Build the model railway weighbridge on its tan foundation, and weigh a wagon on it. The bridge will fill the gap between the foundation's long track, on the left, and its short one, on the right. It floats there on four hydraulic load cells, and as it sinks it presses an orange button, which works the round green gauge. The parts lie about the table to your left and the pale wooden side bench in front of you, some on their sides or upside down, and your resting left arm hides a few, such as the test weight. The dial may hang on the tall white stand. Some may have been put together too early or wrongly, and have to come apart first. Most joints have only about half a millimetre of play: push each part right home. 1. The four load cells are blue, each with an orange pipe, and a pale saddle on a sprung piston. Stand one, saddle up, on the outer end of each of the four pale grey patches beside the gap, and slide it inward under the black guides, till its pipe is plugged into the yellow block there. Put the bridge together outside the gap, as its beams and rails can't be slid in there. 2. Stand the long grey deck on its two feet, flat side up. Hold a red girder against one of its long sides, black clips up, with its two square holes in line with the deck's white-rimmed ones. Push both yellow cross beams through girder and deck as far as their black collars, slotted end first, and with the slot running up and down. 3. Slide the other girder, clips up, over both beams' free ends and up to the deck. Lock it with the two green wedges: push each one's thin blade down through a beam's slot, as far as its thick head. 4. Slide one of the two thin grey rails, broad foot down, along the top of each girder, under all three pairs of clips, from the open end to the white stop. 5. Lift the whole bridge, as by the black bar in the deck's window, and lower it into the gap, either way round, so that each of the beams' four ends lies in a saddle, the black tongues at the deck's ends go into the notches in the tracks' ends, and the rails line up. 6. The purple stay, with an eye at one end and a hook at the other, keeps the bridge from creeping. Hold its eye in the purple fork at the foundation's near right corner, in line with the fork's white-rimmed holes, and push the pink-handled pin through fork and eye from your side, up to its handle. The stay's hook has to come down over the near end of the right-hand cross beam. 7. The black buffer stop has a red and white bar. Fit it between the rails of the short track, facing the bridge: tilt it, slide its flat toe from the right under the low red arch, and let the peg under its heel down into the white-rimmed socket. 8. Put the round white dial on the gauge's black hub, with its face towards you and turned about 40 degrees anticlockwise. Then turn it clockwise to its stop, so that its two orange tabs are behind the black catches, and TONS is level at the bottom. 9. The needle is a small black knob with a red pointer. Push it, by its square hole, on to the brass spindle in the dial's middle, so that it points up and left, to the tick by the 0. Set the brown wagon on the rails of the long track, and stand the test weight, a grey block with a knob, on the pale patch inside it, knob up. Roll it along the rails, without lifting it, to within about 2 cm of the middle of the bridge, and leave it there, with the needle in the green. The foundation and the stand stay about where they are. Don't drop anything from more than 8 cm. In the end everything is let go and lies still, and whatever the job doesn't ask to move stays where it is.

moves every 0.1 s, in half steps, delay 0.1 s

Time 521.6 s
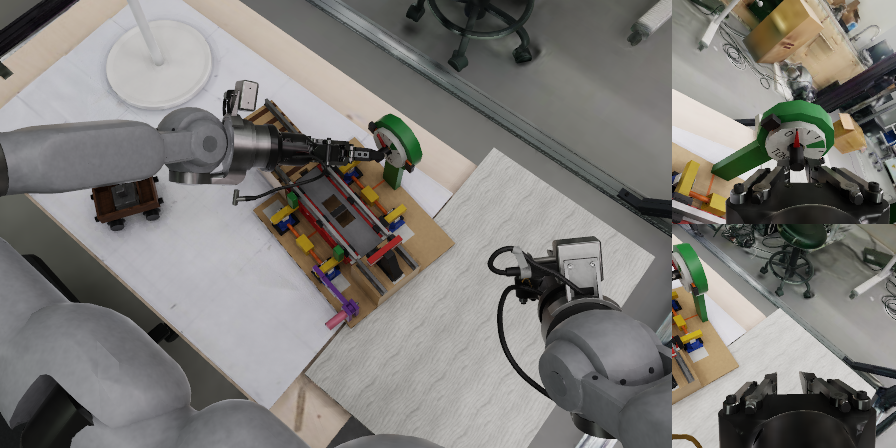C568 R565698316516576563597476504024e587572216 L517717366591539512540422451015e383635316

hold
L502500502500498500514
L502500502500500500512
L502500500500500500509
L498498502
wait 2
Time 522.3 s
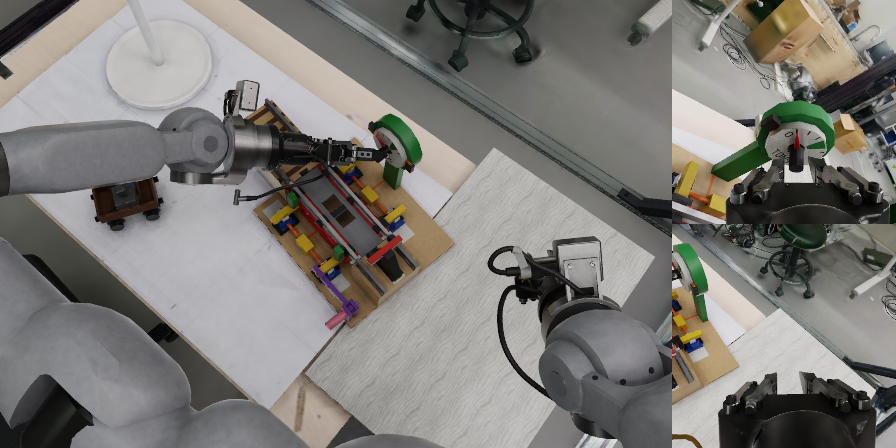C568 R565698316516576563597476504024e587572216 L517717366591539512540422451026e383634316

hold
L479490495
L458482493
L448474491
L451464488
L470442493498500502540
L489428496498500500540
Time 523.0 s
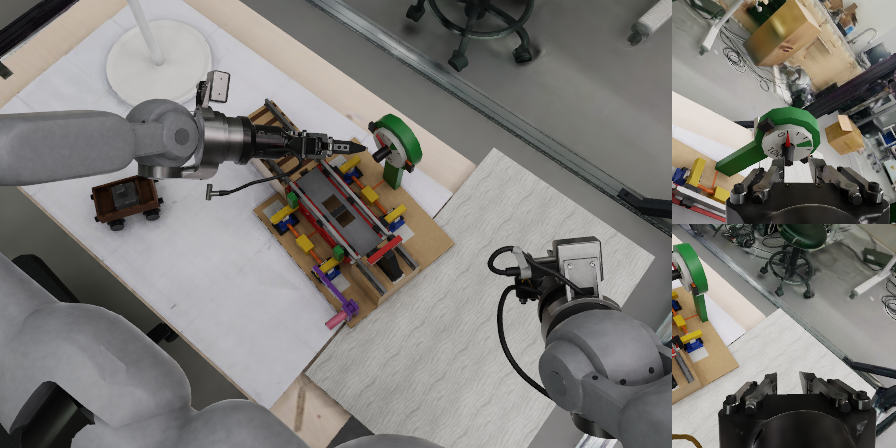C568 R565698316516576563597476504024e587572216 L507709365591539513540422451031e381622312

L501448496502502500540
L501484496502502500527
L501502496498500500515
L500504498498500500506
L499504496
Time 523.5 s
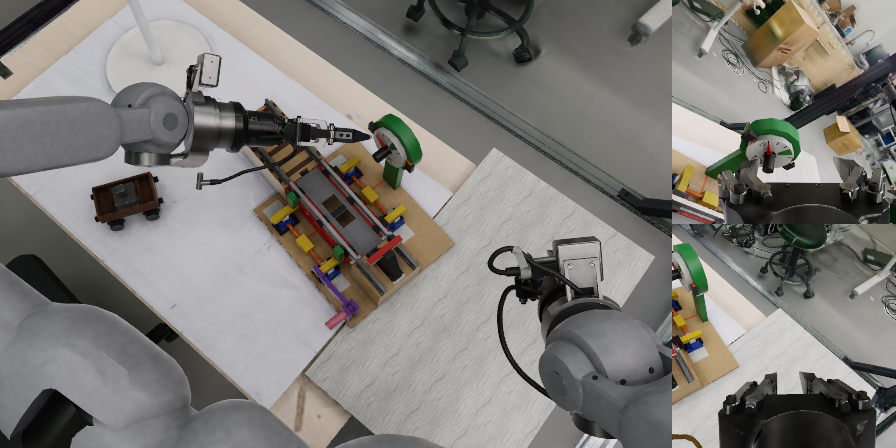C568 R565698316516576563597476504024e587572216 L507701365591539513540422451082e380614309

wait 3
L484516503503500506500e502492498
L439552508510500521500e505468495
L375594517519502541500e515438491
L316622517524508559500e530414495
L272626508526518571500e551398503
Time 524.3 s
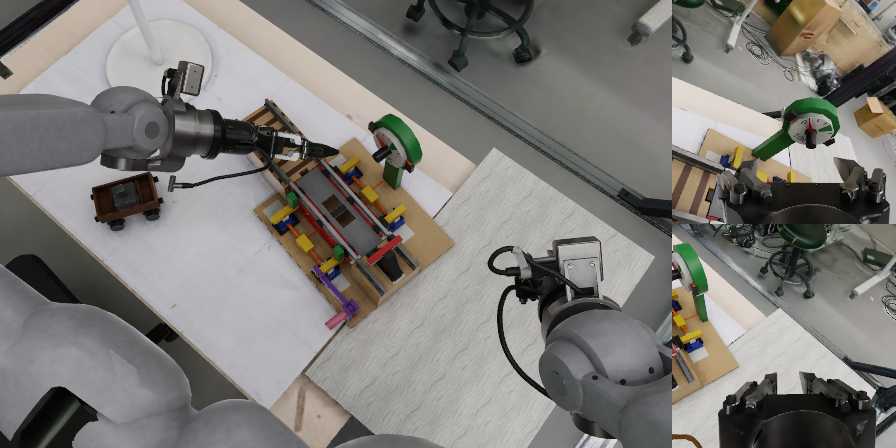C568 R565698316516576563597476504024e587572216 L489714367582555515553437443082e384606309

L246610497524530579500e574394516
L238580486520540582500e596398526
L253542481513548577500e612412536
L281514478504552570500e617434541
L320494482498548559500e610456540
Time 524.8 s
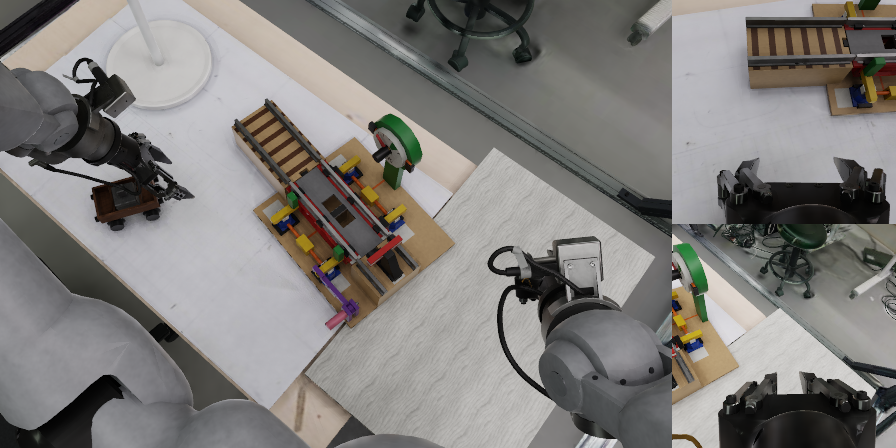C568 R565698316516576563597476504024e587572216 L427734364534594509551490414082e403582313

L370484488493538544500e589474534
L424486493495524527500e556488521
L471494499500510510500e524496508
L496498501
hold
